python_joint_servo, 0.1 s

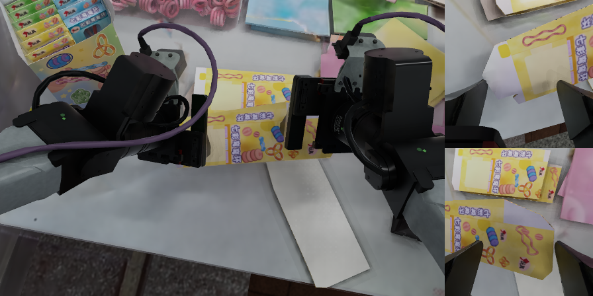R joints 24 111 91 -23 -10 9, 457 -72 143, 58 44 -69, 40 -89 -23, 87. L joints -25 97 69 -23 -3 -29, 383 122 108, 59 -21 -78, 0 -96 26, 87. Camera 157 -16 697, 37 11 -92, 28 -96 0
right.servo_j([0.411, 1.944, 1.581, -0.410, -0.172, 0.164])
right.gripper.move(0.087)
left.servo_j([-0.436, 1.701, 1.202, -0.397, -0.061, -0.510])
left.gripper.move(0.087)

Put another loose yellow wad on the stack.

right.servo_j([0.405, 1.990, 1.582, -0.456, -0.262, 0.145])
left.servo_j([-0.449, 1.734, 1.232, -0.329, -0.086, -0.516])
